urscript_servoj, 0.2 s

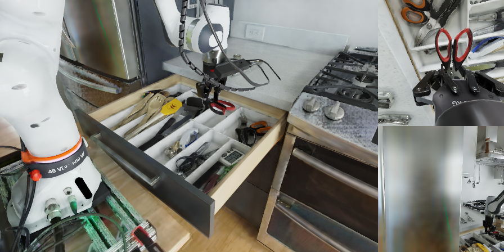R joints -23 23 22 -126 -11 148 -78, 555 1 -42, 0 3 -100, -99 11 1, 51. Camera -57 -524 409, 55 60 -58, 72 -69 -2
servoj([-0.4047, 0.4021, 0.3890, -2.1968, -0.1966, 2.5832, -1.3621])
rq_move(106)

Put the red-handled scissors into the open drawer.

servoj([-0.3534, 0.4707, 0.3382, -2.1795, -0.2752, 2.6611, -1.3099])
rq_move(222)
